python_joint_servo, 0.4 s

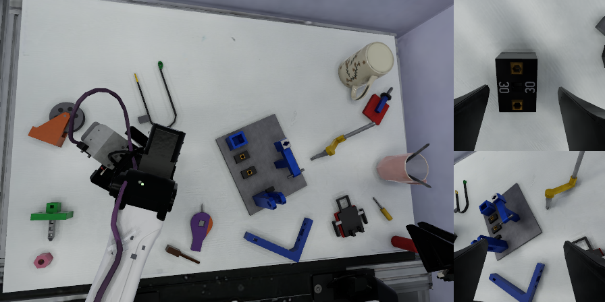R joints -33 33 53 -51 -40 12, 198 -297 267, 91 18 -38, -3 -86 -50, 82. L joints -17 98 67 -48 -30 -68, 336 262 65, 33 42 -85, 81 -58 3, 76. Camera 297 199 700, 12 -23 -97, -2 -97 23
right.servo_j([-0.575, 0.569, 0.931, -0.883, -0.703, 0.217])
right.gripper.move(0.082)
left.servo_j([-0.295, 1.705, 1.178, -0.831, -0.516, -1.195])
left.gripper.move(0.076)

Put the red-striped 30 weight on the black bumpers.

left.servo_j([-0.279, 1.720, 1.146, -0.803, -0.499, -1.176])
